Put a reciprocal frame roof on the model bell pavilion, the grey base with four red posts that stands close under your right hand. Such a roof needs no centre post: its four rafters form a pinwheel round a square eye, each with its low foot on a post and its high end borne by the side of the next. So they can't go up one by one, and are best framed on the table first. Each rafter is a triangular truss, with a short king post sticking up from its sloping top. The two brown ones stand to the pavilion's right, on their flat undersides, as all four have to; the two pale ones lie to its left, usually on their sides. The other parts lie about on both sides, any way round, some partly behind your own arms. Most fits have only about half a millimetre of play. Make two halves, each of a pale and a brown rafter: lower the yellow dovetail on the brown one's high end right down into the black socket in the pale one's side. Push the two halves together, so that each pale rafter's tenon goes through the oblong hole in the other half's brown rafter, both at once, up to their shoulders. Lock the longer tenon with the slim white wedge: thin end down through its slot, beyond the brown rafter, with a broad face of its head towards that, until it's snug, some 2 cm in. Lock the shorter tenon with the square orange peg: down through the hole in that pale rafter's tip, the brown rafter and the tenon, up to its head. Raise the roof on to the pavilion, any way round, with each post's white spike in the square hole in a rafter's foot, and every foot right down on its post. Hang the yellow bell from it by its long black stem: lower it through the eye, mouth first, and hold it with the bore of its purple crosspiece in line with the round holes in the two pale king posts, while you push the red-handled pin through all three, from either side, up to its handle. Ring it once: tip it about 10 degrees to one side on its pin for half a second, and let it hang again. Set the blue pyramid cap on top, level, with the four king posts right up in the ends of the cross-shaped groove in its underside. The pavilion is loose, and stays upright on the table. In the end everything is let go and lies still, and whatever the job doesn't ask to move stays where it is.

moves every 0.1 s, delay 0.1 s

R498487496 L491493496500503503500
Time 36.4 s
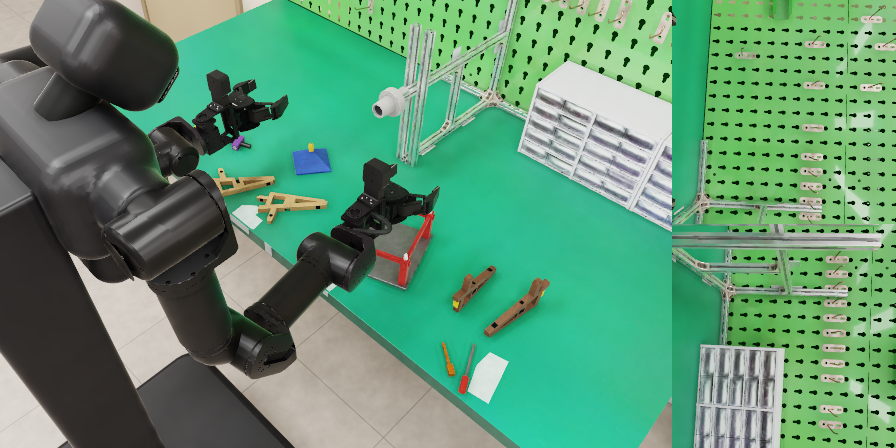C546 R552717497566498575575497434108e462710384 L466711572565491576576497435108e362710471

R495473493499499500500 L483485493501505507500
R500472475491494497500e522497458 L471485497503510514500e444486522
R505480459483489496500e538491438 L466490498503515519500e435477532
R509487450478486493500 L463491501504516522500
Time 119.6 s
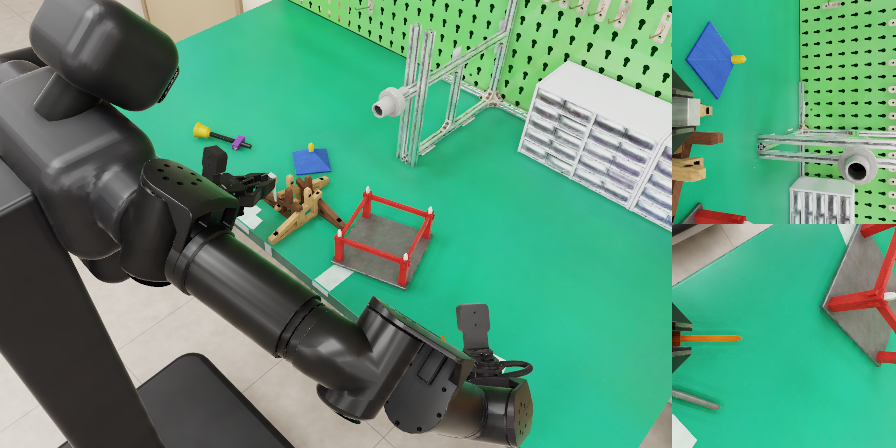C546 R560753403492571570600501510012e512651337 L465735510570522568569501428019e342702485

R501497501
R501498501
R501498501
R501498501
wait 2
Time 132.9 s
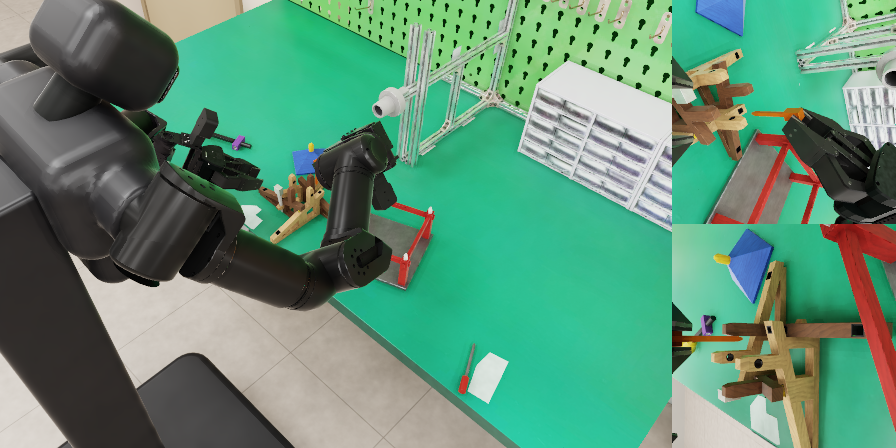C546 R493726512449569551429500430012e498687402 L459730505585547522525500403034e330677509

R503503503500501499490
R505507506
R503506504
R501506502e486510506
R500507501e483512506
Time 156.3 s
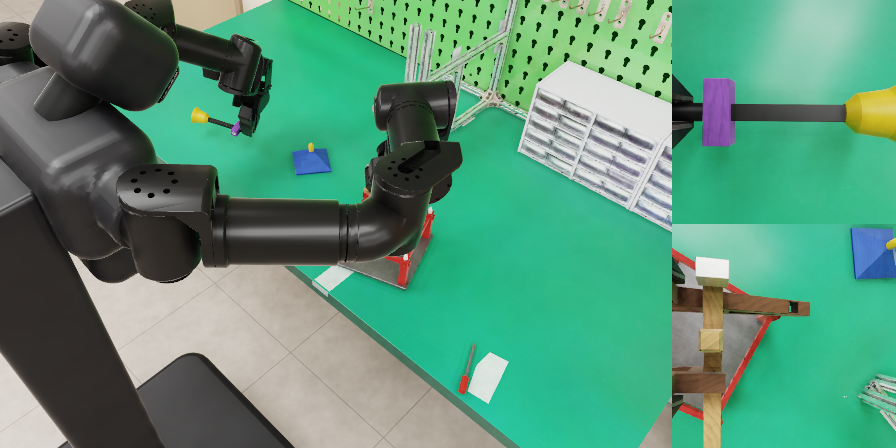C546 R533718484498593538600500504077e523641390 L443753577484598506534499594013e399655525

R499503500
hold
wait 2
R498505499
R497508498501499500500
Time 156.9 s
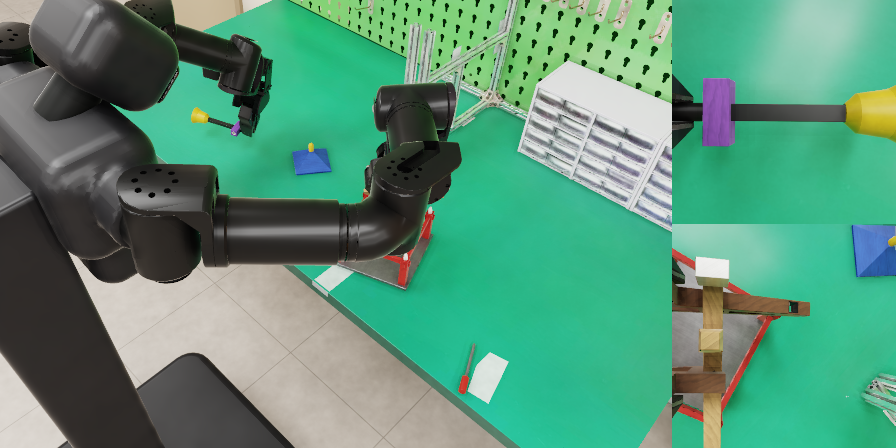C546 R533719484498593537600500503077e523641390 L443753577484598506534499594013e399655525

R497507498
R499506497
R500506499
R500507499
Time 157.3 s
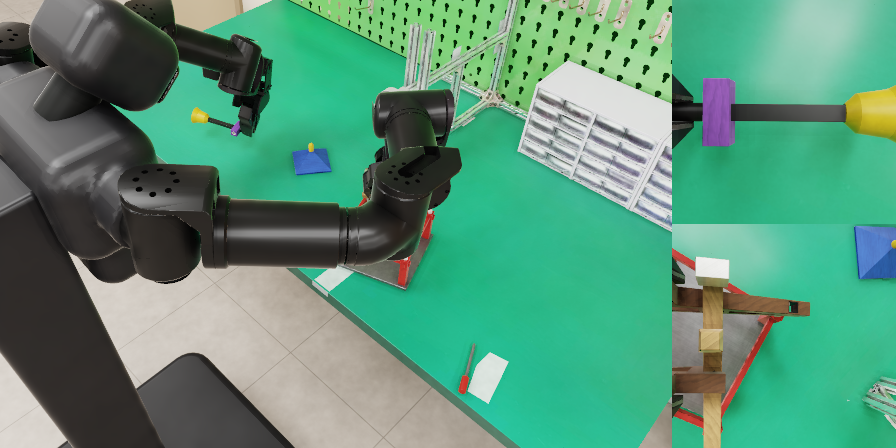C546 R532721484498592538600500504077e523643390 L443753577484598506534499594013e399655525

R500507499
R500508500
R500506500
R499504500
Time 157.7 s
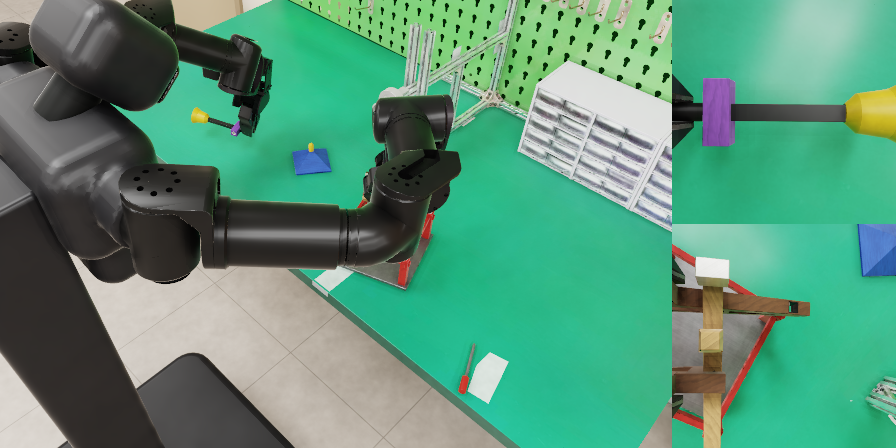C546 R532724483498592538600500504077e523644390 L443753577484598506534499594013e399655525

hold
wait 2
R499502500
R499503499
R500504499
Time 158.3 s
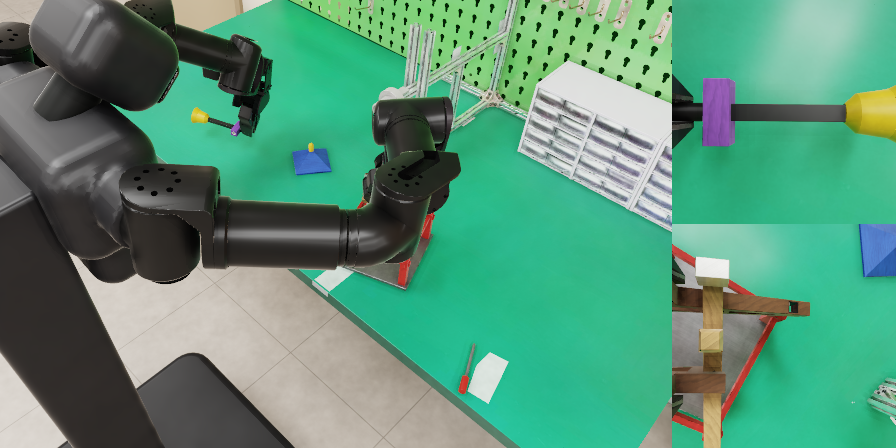C546 R532725483498592538600500504077e523644390 L443753577484598506534499594013e399655525

R500505500
R500506500
R500506499
R500507499
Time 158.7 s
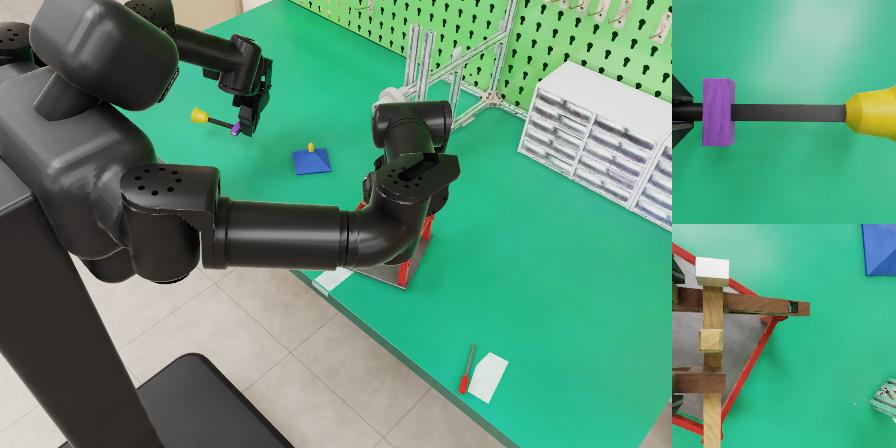C546 R532727483498592538600500504077e523645390 L443753577484598506534499594013e399655525

R500508499
R500506499
R500505499
R500505499
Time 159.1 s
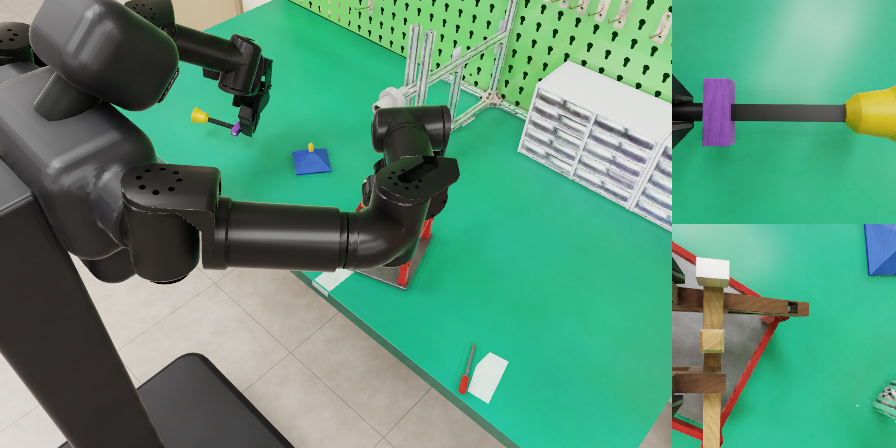C546 R532728484498592539600500504077e523646390 L443753577484598506534499594013e399655525

R500506499
R500507499
R500507499
R500506498
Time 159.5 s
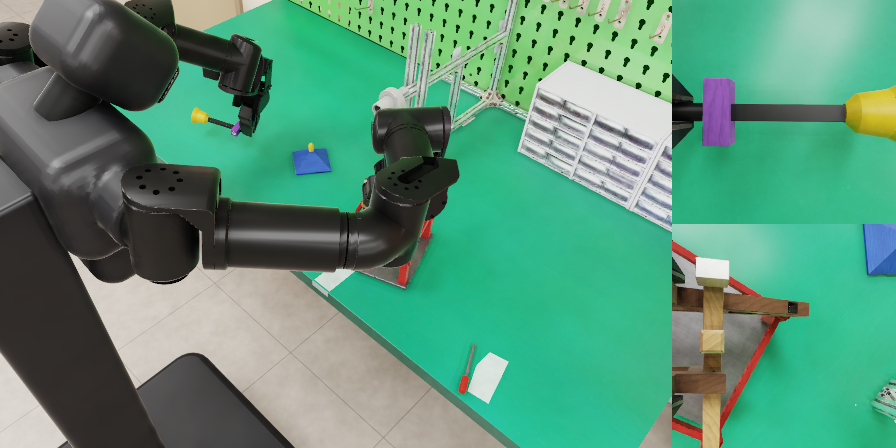C546 R532729484498592539600500504077e523646390 L443753577484598506534499594013e399655525

R499504498
R499503498
R499503498
R500502498
R500502498
R500502498
R500502498
R500501498
R500501498
R500501499
R499500500
R499500500500500500518
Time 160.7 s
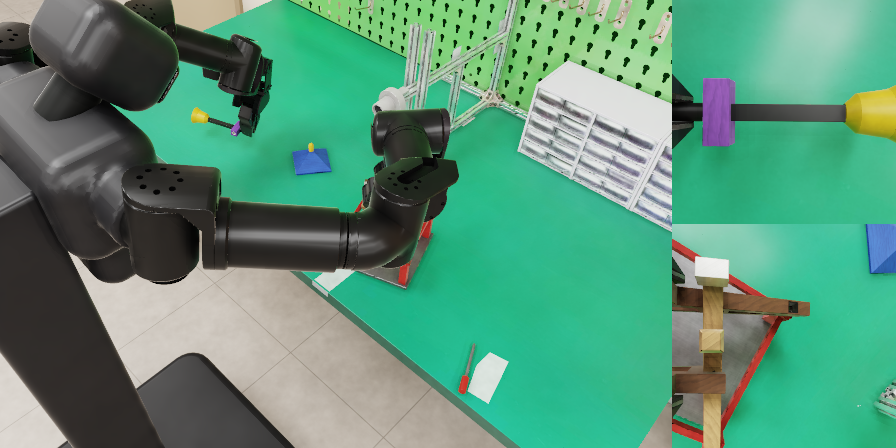C546 R532730484498592539600500504077e523647390 L443752577484598506534499594013e399655525

R500500500500500500518
R500499501501500500514
R501496503
R501496503
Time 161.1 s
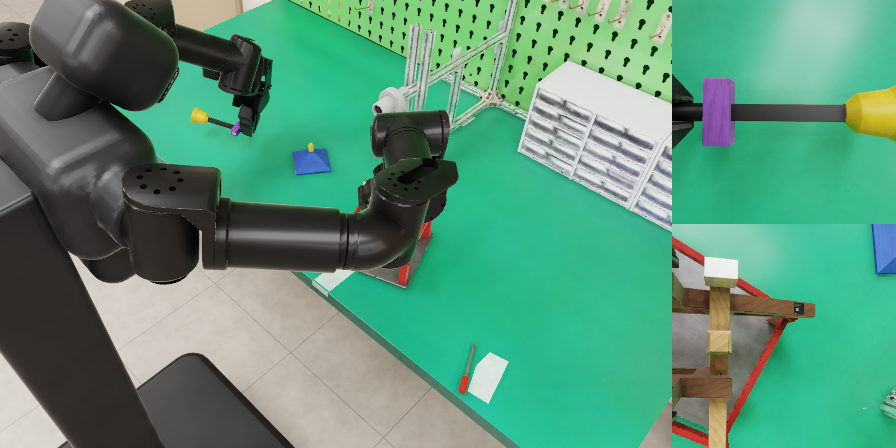C546 R532731483498593538600500504095e523647390 L443752577484598506534499594013e399655525

R501496503
R500497503
R500498502
hold
hold
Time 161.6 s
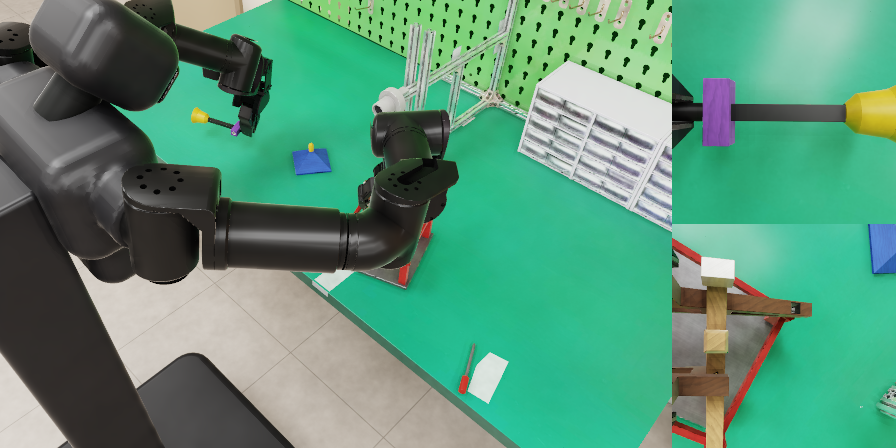C546 R532730484498592539600500504095e523646389 L443752577484598506534499594013e398653526

hold
R501490498 L506488494500502498490
R501480495 L512476488499504495490
R503467493 L521463482498506491490
R502459491 L525456477498507488490
R508457482500502499460 L531453471497509486490
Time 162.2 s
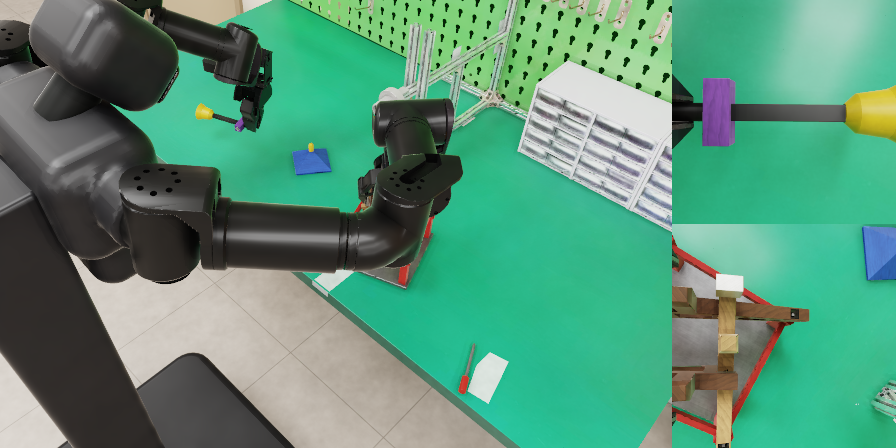C546 R531719480497592538600501504095e524642385 L450740569495600505541498591013e391646530

R513458473499503500460 L533454468497509485490
R520473457498506500460 L535457466497508483490
R524485447499508499468 L535459465496507482490
R526501440498509500480 L536461464496506481490
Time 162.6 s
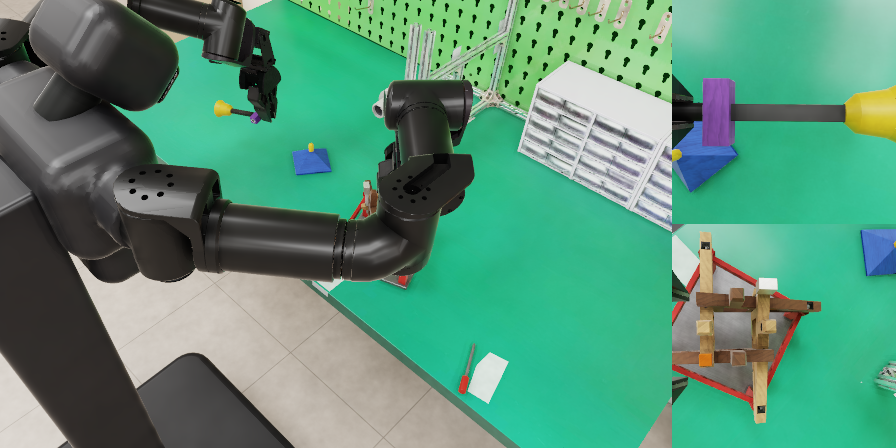C546 R538708464500593536600501497044e524637373 L464723555518598499550492586013e381639533

R525508440497509500490 L537462464496505480490
R523515439497508500500 L537464462495504480490
R521520439497508501500 L535467461494502480490
R521523439497509501500 L536468460494501480490
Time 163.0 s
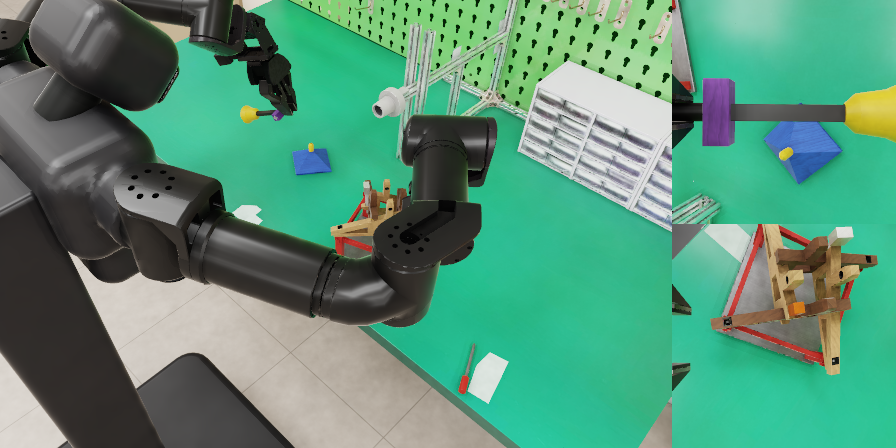C546 R548711441505594533599500485035e521637354 L480708540546588491551482584013e375639534

R521524440497508501500 L536468461493500480490
R520527440496508502500 L536469460493498479490
R519529441496508502500 L535470461493496479490
R518533443497508501500 L535472459491495480490
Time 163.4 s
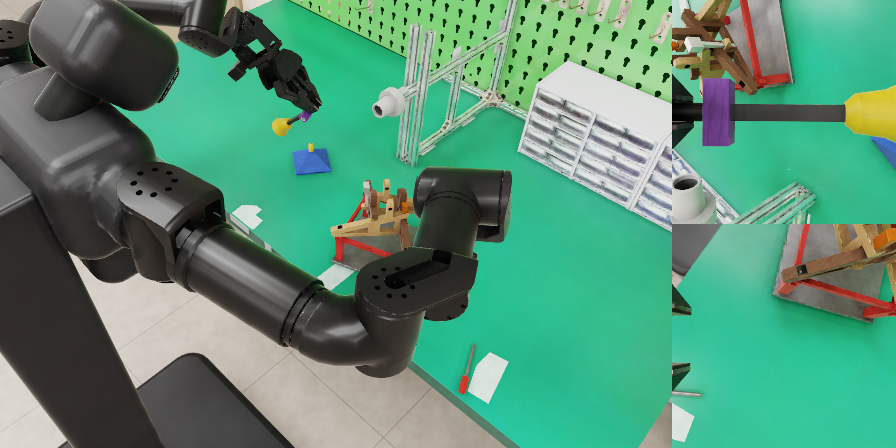C546 R556721418507595530597500475035e515638340 L496694524571569486541476588013e374644534

R518536443497508501500 L536472459491495481490
R515542447496507502500 L537474456491494481490
R514545452497507502500 L538474456490492481490
R508542463497505501500 L537478454488491481490
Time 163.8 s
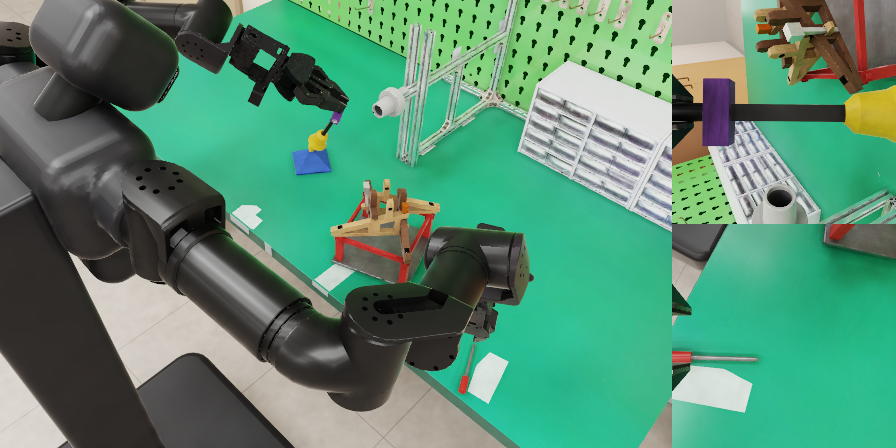C546 R563733401509596527594500467035e511640334 L510683510587547488526477594013e377652532

R505537470497504501500 L538480454488490481490
R501522484 L537489453487489483490
R499509492 L537493454486489484490
R499502499 L530504463488490488490
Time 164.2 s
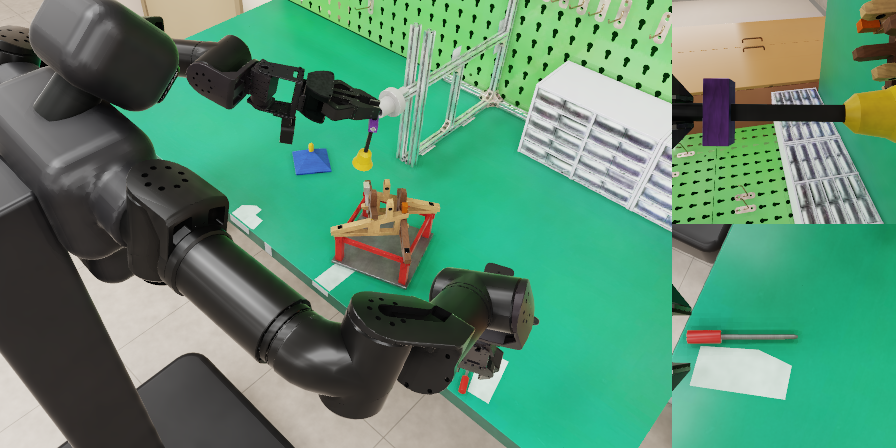C546 R566744391510596524593500462035e510641333 L528673491599516500502491600013e390666524

L524511470490492491490
R499502499 L513511484494496496490
R499502499 L503508493
L500502502
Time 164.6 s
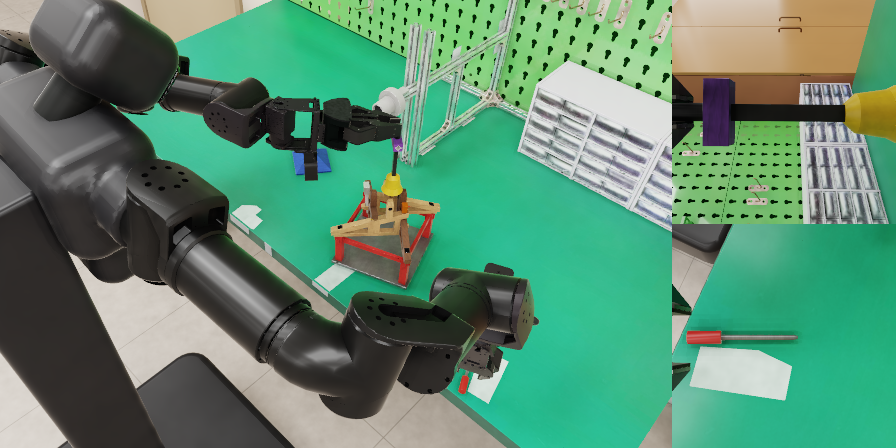C546 R566744391510597524593500462035e510642333 L534675483599509505495500600013e398675516

hold
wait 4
R502514503
R503529505
R500534504
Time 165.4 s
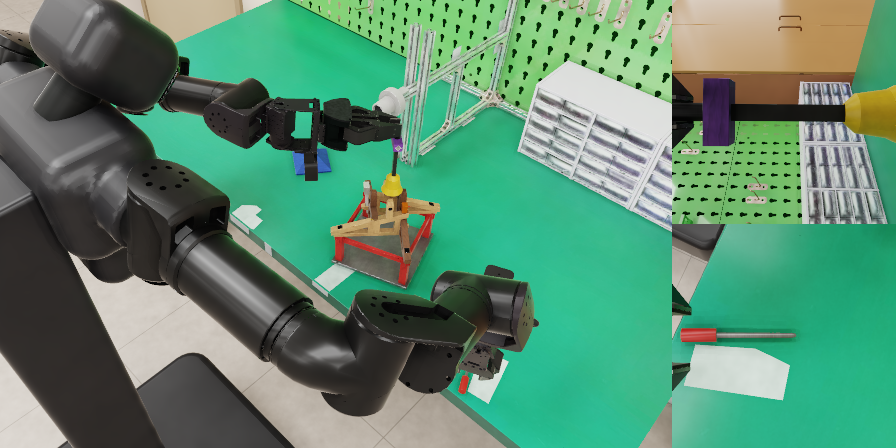C546 R567750393510596525593500463035e512643335 L534675484599509506494500600013e398676516

R500533502
R500524502
R499517501
R500512501
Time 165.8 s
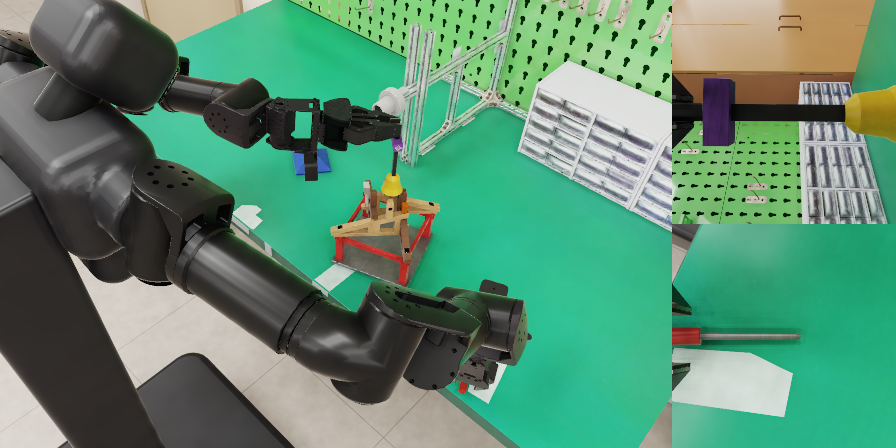C546 R567760394510597524593500463035e514647340 L534675484599509506494500600013e398676516

R500510501
R499505500
hold
R500500500500500500466
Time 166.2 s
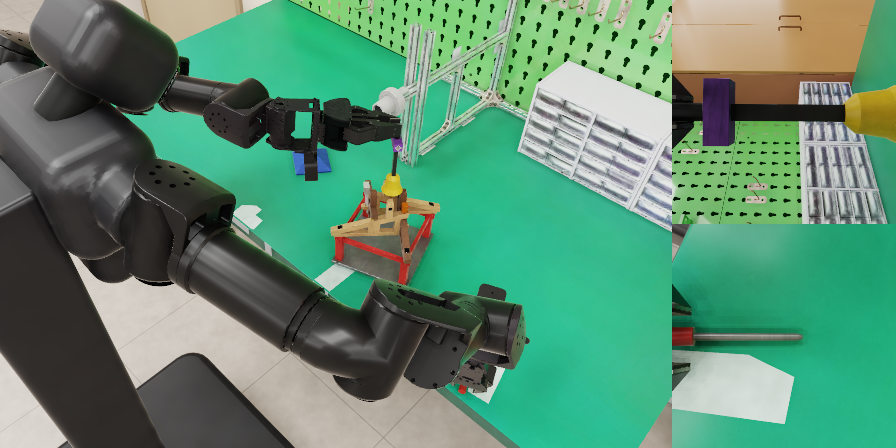C546 R567762394510597524593500463035e515648342 L534675484599509506494500600013e398676516

R500500500500500500466
R500500500500500500478
R500500500500500500487
R500500500500500500487
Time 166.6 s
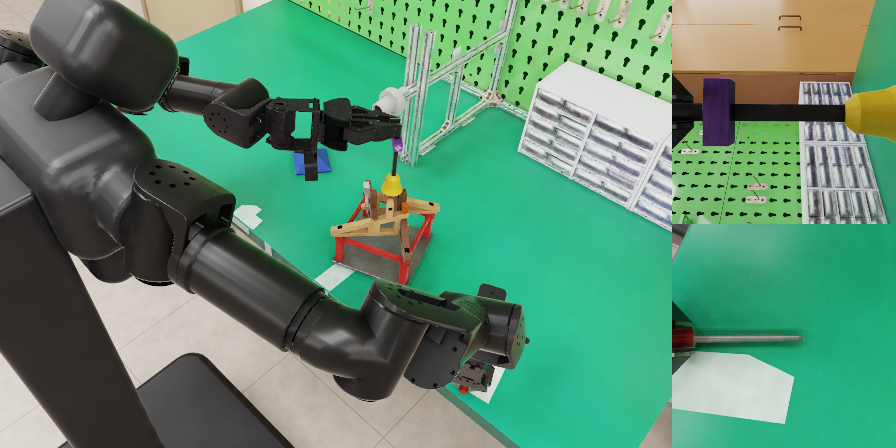C546 R567762394510597524593500463014e515648342 L534675484599509506494500600013e398676516

R500500500500500500487
R500496500
R500492500
R501486500
R502482502
R503478503
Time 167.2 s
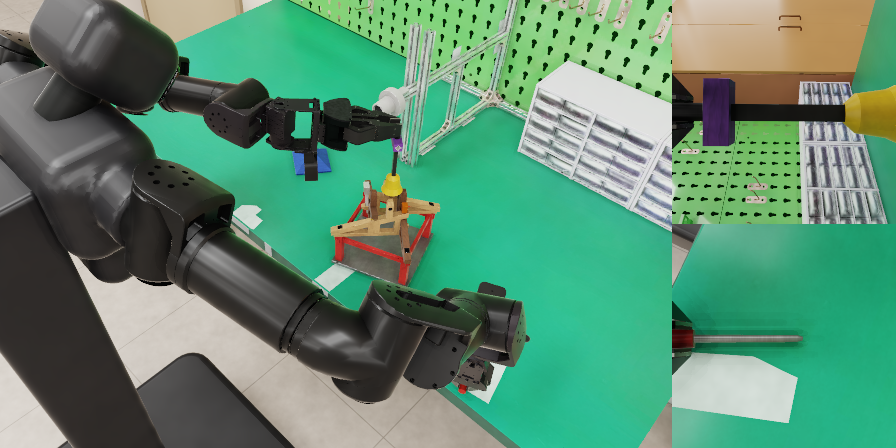C546 R566758393509597523593500463014e514647340 L534675484599509506494500600013e398676516

R503476503
R503483503
R503492502
R501497501
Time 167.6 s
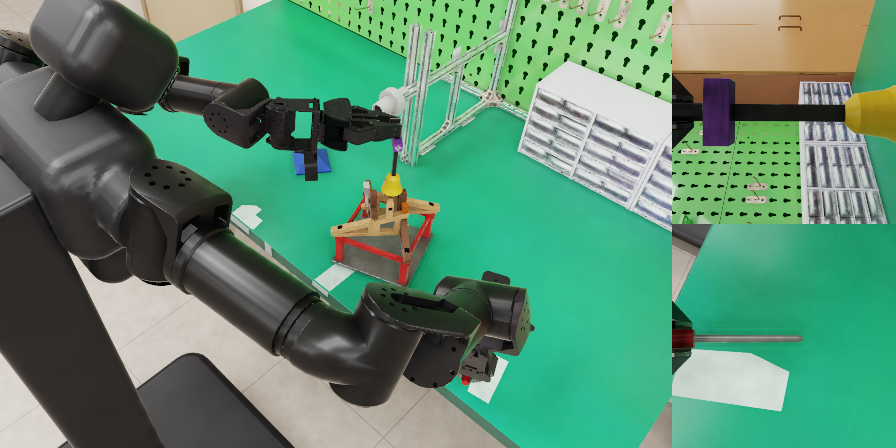C546 R566753394509597524593500463014e513645338 L534675484599509506494500600013e398676516

R501498501
R501498501
R502498501
R502499501
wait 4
R500486501
R500472500
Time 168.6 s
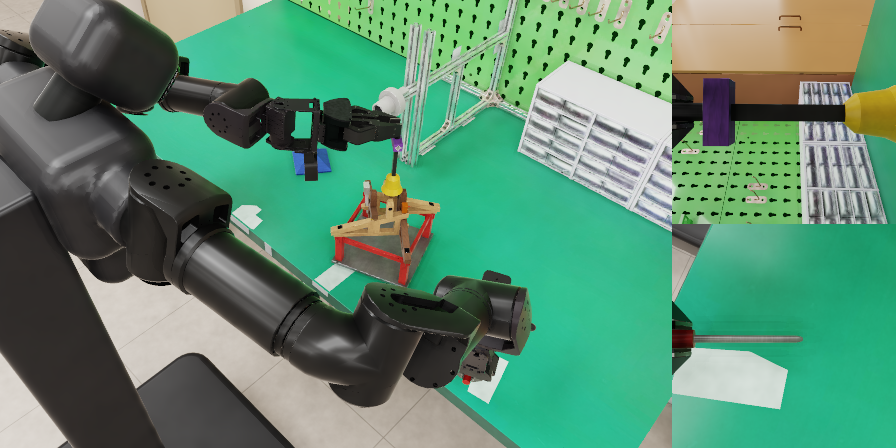C546 R566751393509597523593500463013e513643337 L534675484599509506494500600013e398676516

R502457502
R502450502
R503445503
R502445502
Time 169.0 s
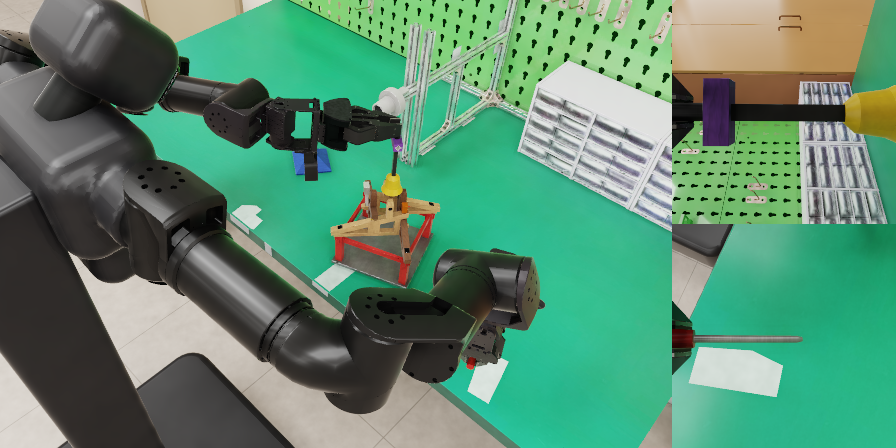C546 R566732393508597523593501463013e510640333 L534675484599509506494500600013e398676516

R503445503
R503446502
R502453503
R502461503
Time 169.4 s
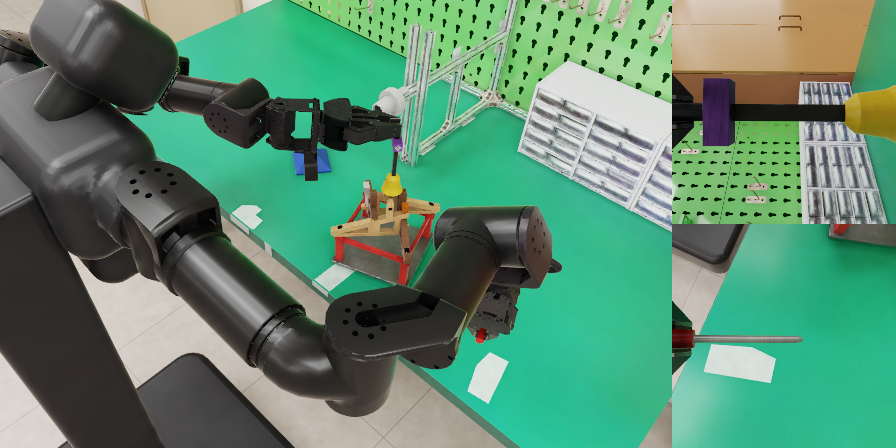C546 R567712394509597523593501463013e509637330 L534675484599509506494500600013e398676516

R501479501
R501493501
hold
hold
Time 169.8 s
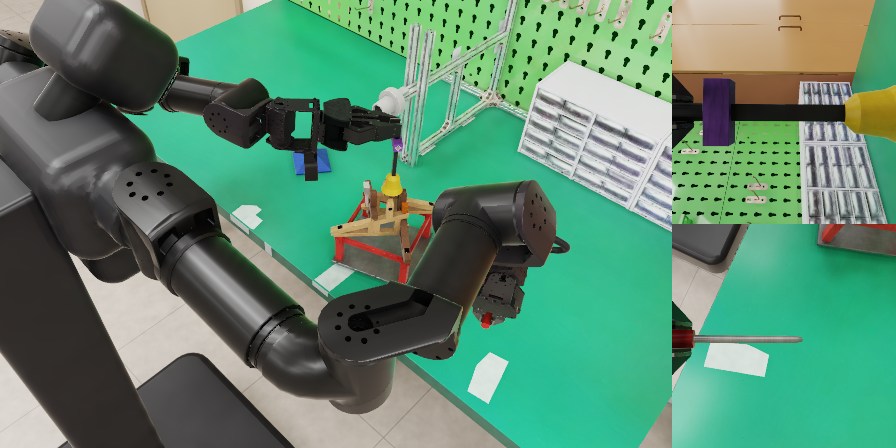C546 R567706394510597524593500463014e509636331 L534675484599509506494500600013e398676516

R494501513501497500490e503500504
R480502547502490500490e512499517
R459502583503481499490e523497535
R440501600503476499490e527495546
R430498593502476499490e524492550
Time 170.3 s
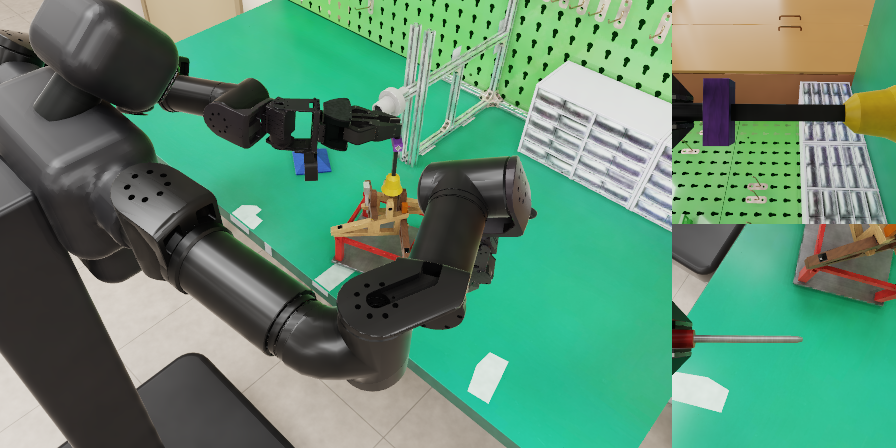C546 R552707422504595529599501483014e515635341 L534675484599509506494500600013e398676516

R434497571501479498490e518491545
R456498541500486498490e510493530
R482499516500494499490e504497513
R497500504
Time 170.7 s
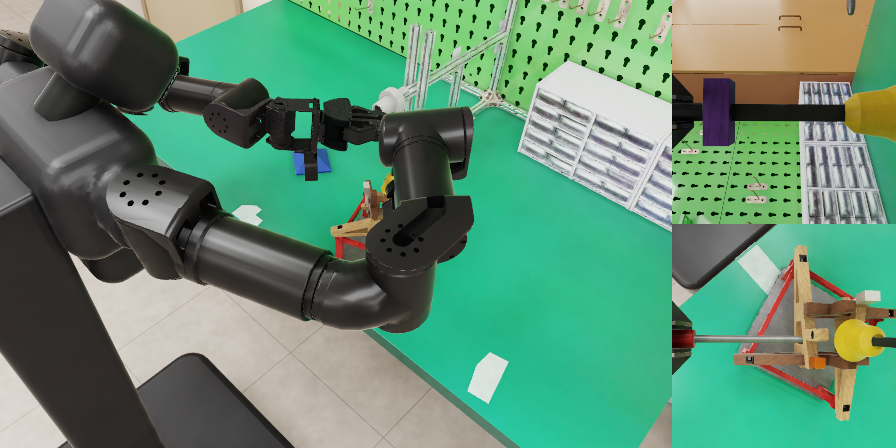C546 R534706441500595531600499503014e521632353 L534675484599509506494500600013e398676516

hold
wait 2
R500513500
R499523500
R497526497
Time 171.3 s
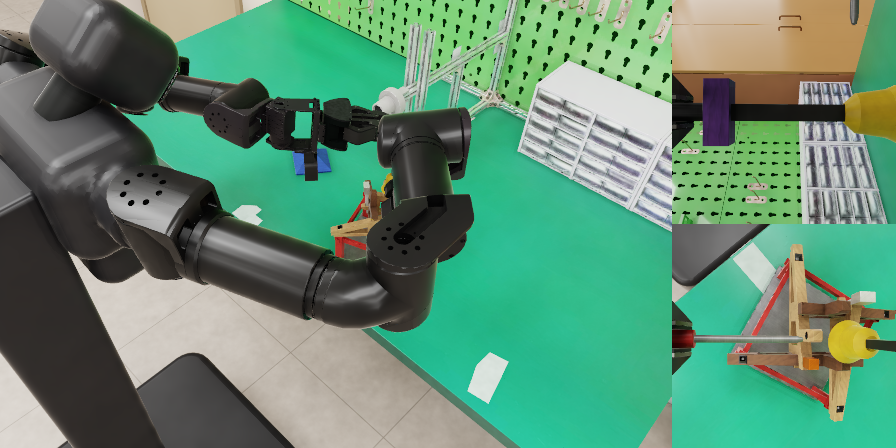C546 R534709443501595532600498503014e521633354 L534675484599509506494500600013e398676516

R498516497
R499512498
R500512499
R500514498
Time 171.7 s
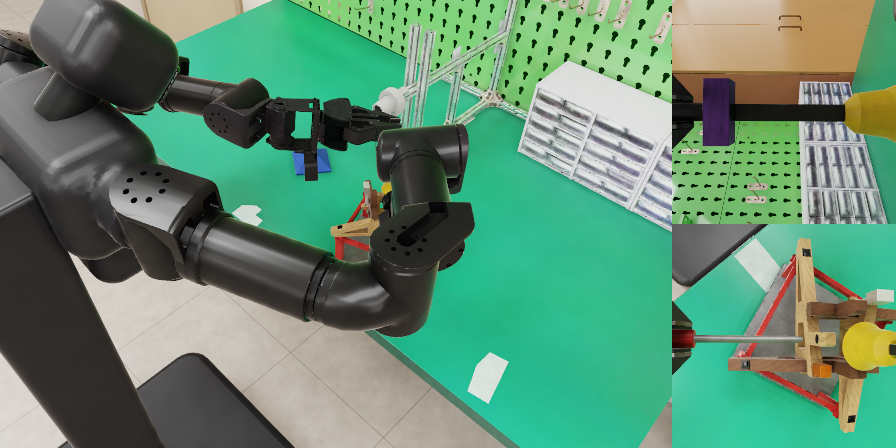C546 R534716442500595531600499504014e521635354 L534675484599509506494500600013e398676516

R500512499
R499510499
R499509499
R500509498
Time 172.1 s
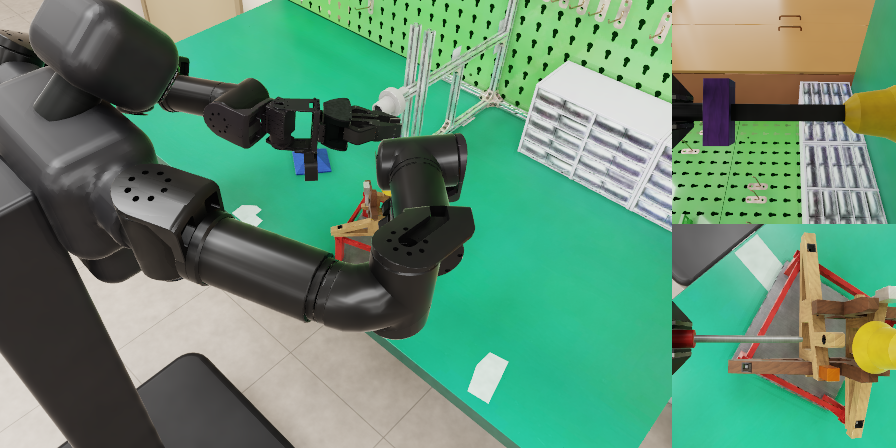C546 R534719442500595531600499504014e521636354 L534675484599509506494500600013e398676516

R500509499
R500506499
R500503499
hold
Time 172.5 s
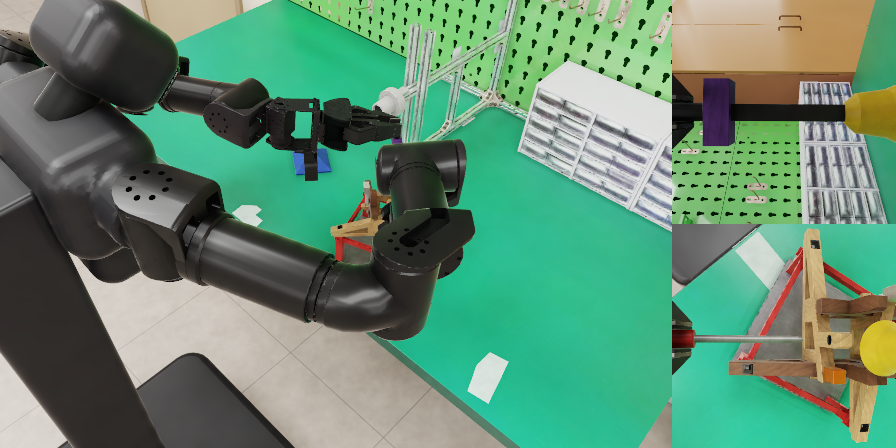C546 R534721442500595531600499504014e521637355 L534675484599509506494500600013e398676516

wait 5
R499501502 L497501500
R499502504499499501490 L495503500
R499501505 L496506500500499500490
R500500506 L498507499
